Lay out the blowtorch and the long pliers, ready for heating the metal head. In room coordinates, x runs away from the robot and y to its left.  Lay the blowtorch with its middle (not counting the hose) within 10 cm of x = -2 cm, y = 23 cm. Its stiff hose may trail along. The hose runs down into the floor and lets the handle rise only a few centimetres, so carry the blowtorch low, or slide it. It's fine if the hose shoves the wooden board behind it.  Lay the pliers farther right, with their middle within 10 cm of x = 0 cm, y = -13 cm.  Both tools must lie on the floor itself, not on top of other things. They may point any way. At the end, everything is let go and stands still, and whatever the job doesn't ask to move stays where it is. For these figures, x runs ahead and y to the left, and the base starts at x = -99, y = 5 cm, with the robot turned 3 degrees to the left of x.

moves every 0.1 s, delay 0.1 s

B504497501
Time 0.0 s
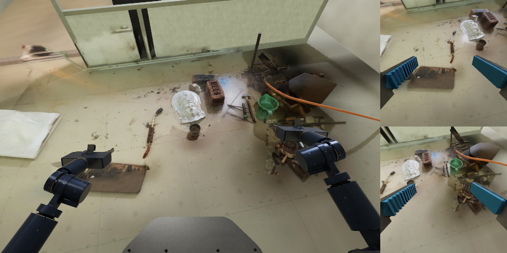C554 R607671377503565576600501495092e611633249 L394689356498568573600502501092e390636230 E500554

R503498500 L497498501 B509494503
R503498500 L497498501 B513492505
R502499500 L498498500 B516490506
R503499500 B517489506
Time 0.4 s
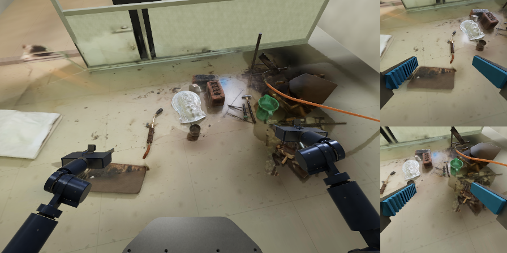C554 R607671377503565576600501495092e610633249 L394689356498568573600502501092e390636230 E500554

R503499500 B517488506
B517488506
B517488507
B517488507
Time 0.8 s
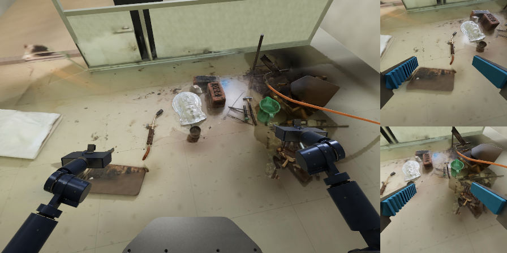C554 R607671377503565576600501495092e610633249 L394689357498568574600502501092e390636230 E500554

B517488507
B517488507
B517488506
B518488506
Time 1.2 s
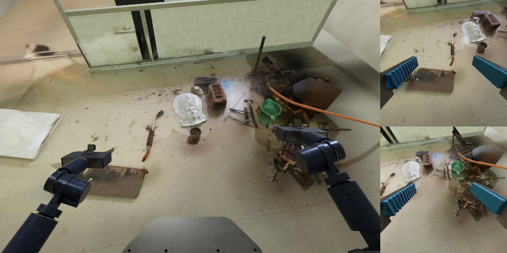C554 R607671377503565576600501495092e610633249 L394688357498568574600502501092e390636230 E500554

B518488507
B518488507
B517488507
B517488506
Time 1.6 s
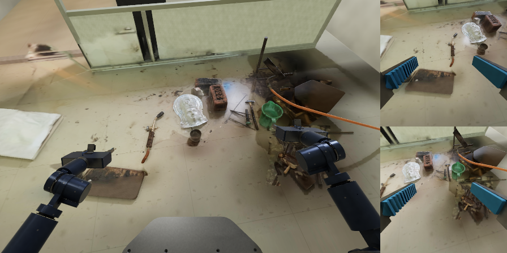C554 R607671377503565576600501495092e610633249 L394688357498568574600502501092e390636230 E500554

B517488506
B517488506
B517488507
B517488507
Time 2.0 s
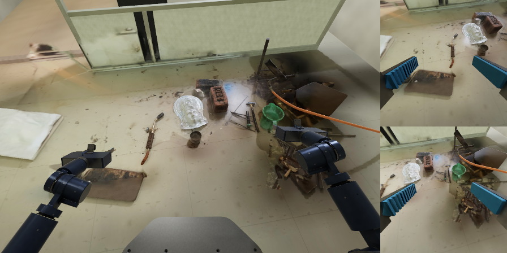C554 R608671377503565576600501495092e610633249 L394688357498568574600502501092e390636230 E500554

B517488507
B517488507
B517488507
B518488506
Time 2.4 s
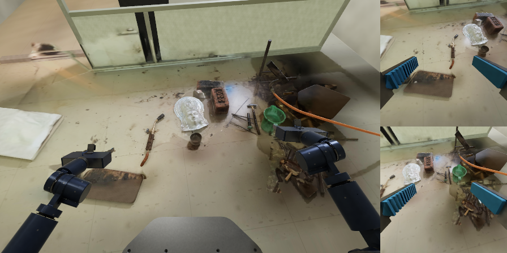C554 R608671377503565576600501495092e610633249 L394688357498568574600502501092e390636230 E500554

B518488506
B518488506
B517488507
B517488507
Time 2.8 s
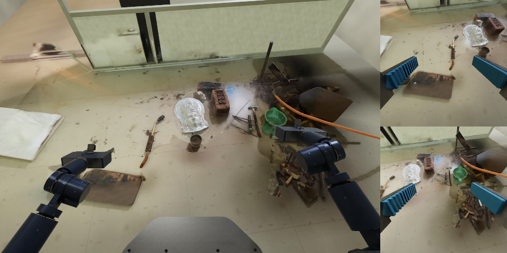C554 R608671377503565576600501495092e610633249 L394688357498568574600502501092e390636230 E500554

B517488507
B517488507
B517488506
B517488506
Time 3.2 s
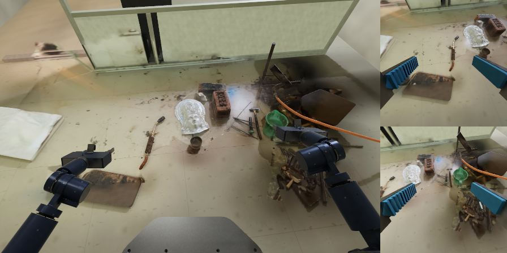C554 R608671377503565576600501495092e610633249 L394688357498568574600502501092e390636230 E500554

B517488506
B517488507
B517487507
B517487507
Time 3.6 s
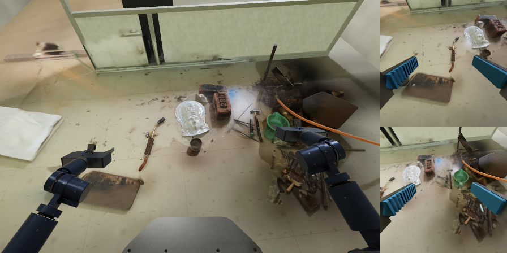C554 R608671377503565576600501495092e610633249 L394688357498568574600502501092e390636230 E500554

B517488507
B517488506
B517488506
B517488507
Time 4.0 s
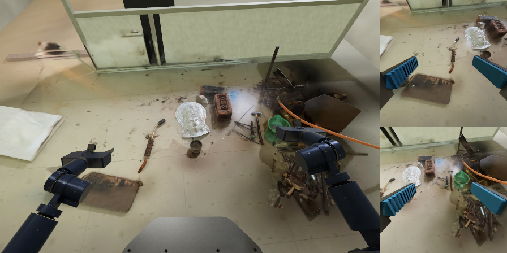C554 R608671377503565576600501495092e610633249 L394688357498568574600502501092e390636230 E500554

B517488507
B518488507
B517488506
B517488506
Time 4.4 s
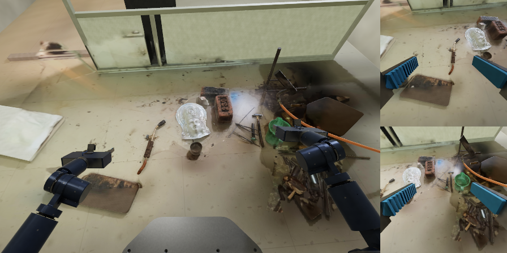C554 R608671377503565576600501495092e610633249 L394688357498568574600502501092e390636230 E500554

B517488506
B517488507
B517488507
B517488507
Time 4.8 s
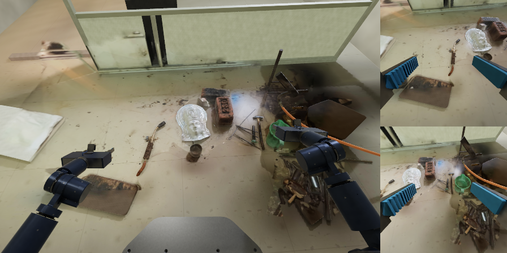C554 R608671377503565576600501495092e610633249 L394688357498568574600502501092e390636230 E500554

B517488507
B517488506
B517488506
B517488507
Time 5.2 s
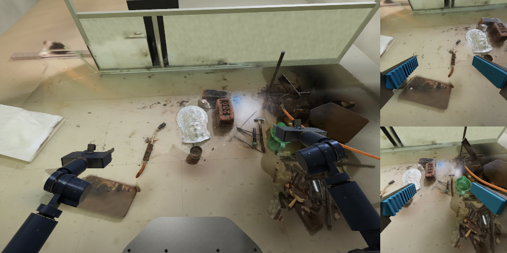C554 R608671377503565576600501495092e610633249 L394688357498568574600502501092e390636230 E500554

B517487507
B517487507
B518487507
B518488506
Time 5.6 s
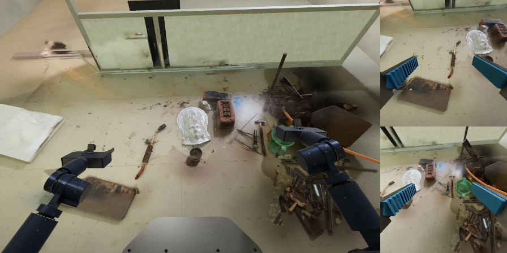C554 R608671377503565576600501495092e610633249 L394688357498568574600502501092e390636230 E500554

B518488506
B517488507
B517488507
B517488507
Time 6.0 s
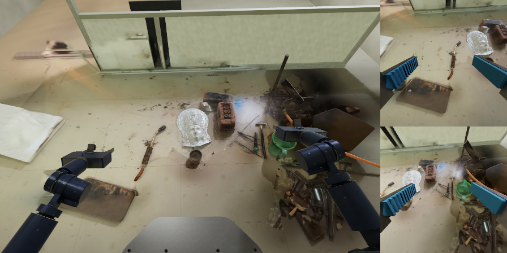C554 R608671377503565576600501495092e610633249 L394688357498568574600502501092e390636230 E500554

B517488506
B517488506
B517488506
B517488507
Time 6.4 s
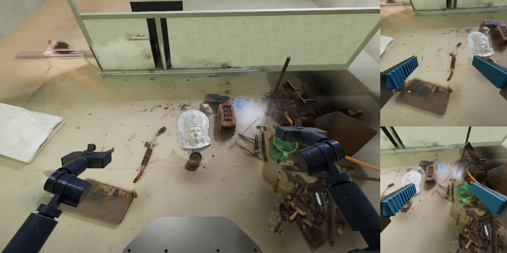C554 R608671377503565576600501495092e610633249 L394688357498568574600502501092e390636230 E500554

B517488507
B517488507
B517488507
B517488506
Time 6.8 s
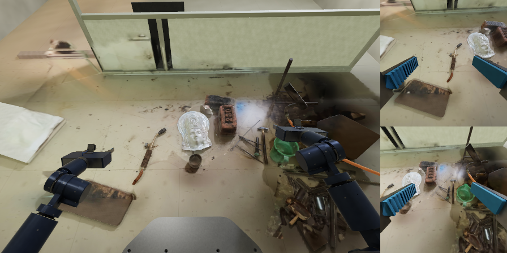C554 R608671377503565576600501495092e610633249 L394688357498568574600502501092e390636230 E500554

B517488506
B517487507
B517487507
B517487506
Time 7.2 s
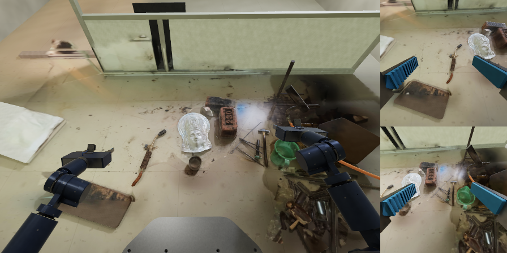C554 R608671377503565576600501495092e610633249 L394688357498568574600502501092e390636230 E500554

B517488507
B517488506
B517488506
B517488507
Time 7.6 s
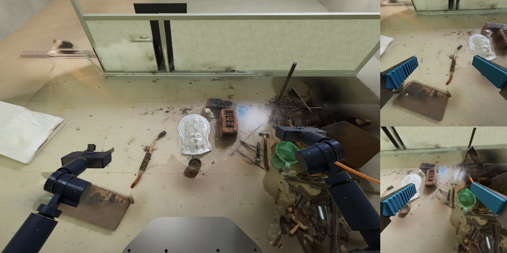C554 R608671377503565576600501495092e610633249 L394688357498568574600502501092e390636230 E500554

B517488507
B517488507
B517488507
B517488506
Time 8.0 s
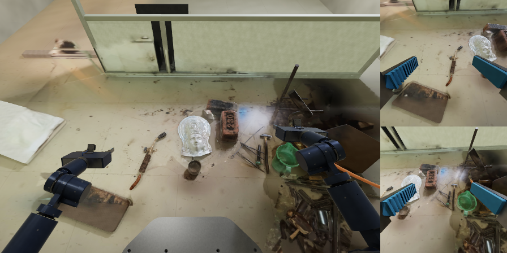C554 R608671377503565576600501495092e610633249 L394688357498568574600502501092e390636230 E500554

B517488506
B517488507
B517488507
B516487507
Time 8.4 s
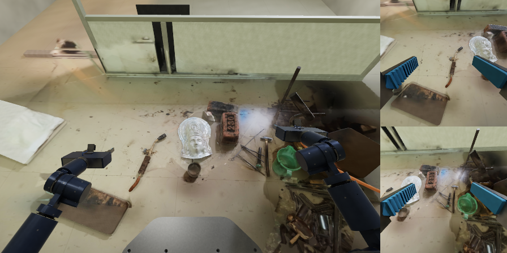C554 R608671377503565576600501495092e610633249 L394688357498568574600502501092e390636230 E500554

B516487507
B516487506
B517488506
B517488506
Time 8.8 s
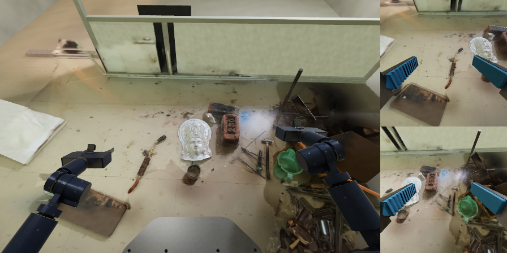C554 R608671377503565576600501495092e610633249 L394688357498568574600502501092e390636230 E500554

B517488507
B517488507
B517488507
B517488507
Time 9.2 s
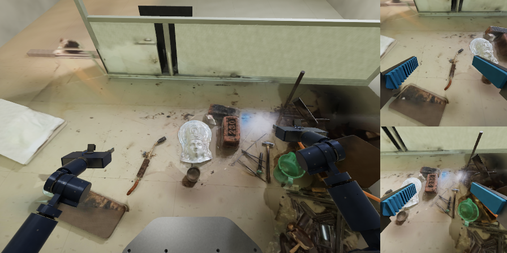C554 R608671377503565576600501495092e610633249 L394688357498568574600502501092e390636230 E500554

B517488506
B517488506
B517488506
B517487507
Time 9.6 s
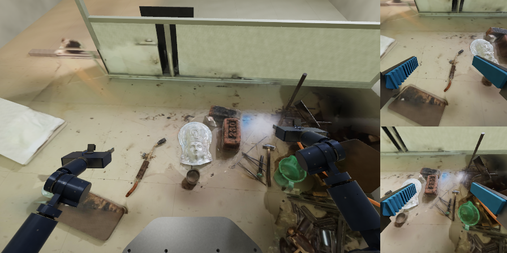C554 R608671377503565576600501495092e610633249 L394688357498568574600502501092e390636230 E500554

B517487507
B517487507
B517488507
B517488506
